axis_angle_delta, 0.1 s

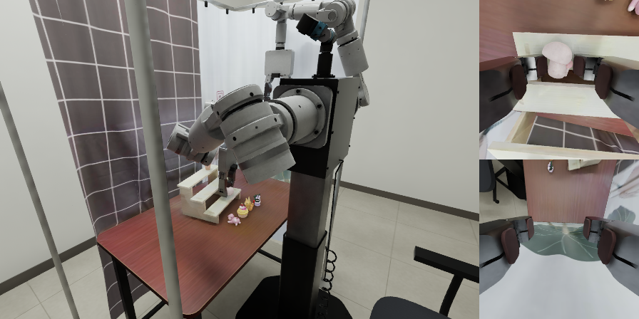R 373 -411 491, 0 4 -100, 100 -1 0, 101. L 456 -54 64, 12 -5 -99, -21 97 -7, 46. Camera -249 797 651, 55 -76 -34, -81 -59 0

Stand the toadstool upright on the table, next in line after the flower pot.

right position: 0.0 0.0 0.0; rotation: -0.19 0.98 0.04 0.1
left position: -0.5 -0.1 0.4; rotation: 0.19 0.92 0.35 0.1; gripper: 4.6
